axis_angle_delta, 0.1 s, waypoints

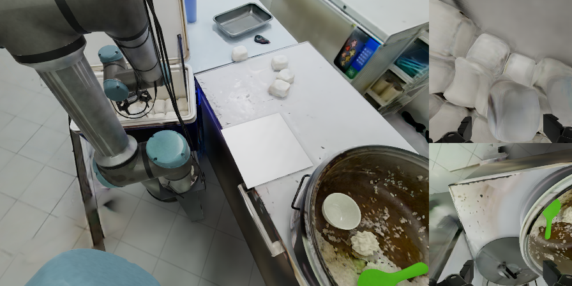R 378 -370 684, 48 -2 -88, 1 100 -2, 88. L -137 683 218, 0 -1 -100, -97 -25 0, 87. Camera 62 2 1009, 12 47 -88, 97 -24 0

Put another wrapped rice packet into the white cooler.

left position: 5.6 0.3 7.1; rotation: 0.93 -0.35 -0.11 0.5
